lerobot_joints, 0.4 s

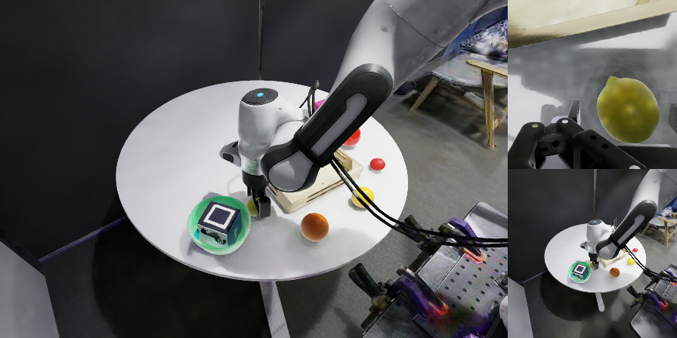R joints 5 43 14 -110 -21 152 -36, 573 205 23, 0 0 -100, -94 33 0, 86. Camera 217 494 622, 56 -44 -70, -61 -79 1
{"j1.pos": 5.0, "j2.pos": 43.1, "j3.pos": 13.7, "j4.pos": -110.5, "j5.pos": -20.5, "j6.pos": 152.3, "j7.pos": -35.9, "grip.pos": 97}

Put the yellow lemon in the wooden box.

{"j1.pos": 4.8, "j2.pos": 42.7, "j3.pos": 13.9, "j4.pos": -111.2, "j5.pos": -20.5, "j6.pos": 152.4, "j7.pos": -36.0, "grip.pos": 97}
